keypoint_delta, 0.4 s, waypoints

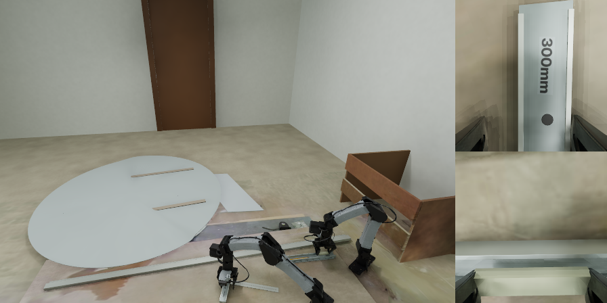R 587 1158 1098, 1 100 -1, 99 -1 13, 74. L 0 1178 887, -1 92 -39, -98 6 16, 61. Camera 1242, 0 40 92, 100 0 0

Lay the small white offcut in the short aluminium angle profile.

R502516499509498500488500496 L497503490483497508492505504
